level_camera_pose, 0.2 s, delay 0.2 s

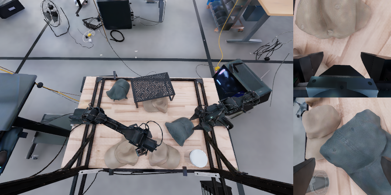R 304 764 172, -67 67 -31, 12 52 85, 80. L -58 799 72, -3 100 1, -36 -2 93, 80. Camera 927, 0 90 43, 100 0 0
R576691293433567469512552585080 L485700268497600501464498593080

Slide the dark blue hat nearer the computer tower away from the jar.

R580693290453583472533546582080
